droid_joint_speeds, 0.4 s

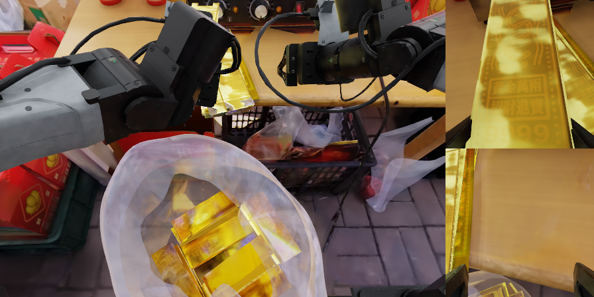R joints 26 94 78 -30 3 17, 418 -161 88, 64 24 -73, 19 -97 -16, 79. L joints -49 102 85 -26 -37 -23, 389 50 112, 83 -5 -55, -13 -99 -10, 60. Camera 38 6 450, 49 -2 -87, -3 -100 1

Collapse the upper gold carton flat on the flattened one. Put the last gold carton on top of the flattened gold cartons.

[-0.62, -0.39, -0.31, -0.12, -0.47, -0.40, 0.11, -0.20, 1.09, 1.59, -1.12, -0.28, -0.80, 0.42]
